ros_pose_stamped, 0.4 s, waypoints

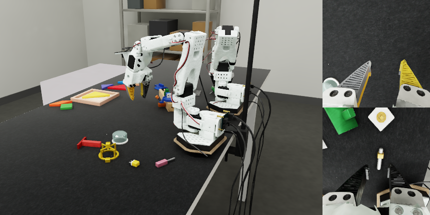R 25 -224 46, 1 0 -100, -100 2 -1, 21. L 197 45 75, 27 -7 -96, -33 -94 -2, 34. Camera -224 738 340, 42 -84 -35, -89 -45 0
right_pose: {position: {x: 0.0251, y: -0.2236, z: 0.0460}, orientation: {x: -0.699, y: 0.715, z: -0.005, w: 0.005}}
right_gripper: {position: 0.0209}
left_pose: {position: {x: 0.1975, y: 0.0452, z: 0.0751}, orientation: {x: 0.975, y: -0.168, z: 0.143, w: 0.014}}
left_gripper: {position: 0.0345}

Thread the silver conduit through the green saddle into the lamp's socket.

right_pose: {position: {x: 0.0189, y: -0.2200, z: 0.0400}, orientation: {x: -0.666, y: 0.745, z: -0.006, w: 0.004}}
right_gripper: {position: 0.0202}
left_pose: {position: {x: 0.1976, y: 0.0457, z: 0.0744}, orientation: {x: 0.975, y: -0.169, z: 0.146, w: 0.014}}
left_gripper: {position: 0.0352}
